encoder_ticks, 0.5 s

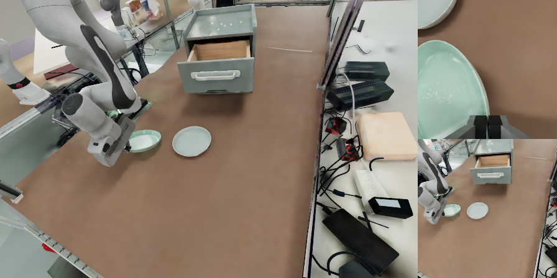R joints -38 12 -8 -149 19 153 -26, 283 -290 96, 0 18 -98, 13 -98 -17, 2. Camera 855 -542 645, -36 56 -75, 90 41 -12
1616,2187,1961,351,2263,3786,1757,2

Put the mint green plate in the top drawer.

1629,2176,1949,345,2235,3775,1789,0
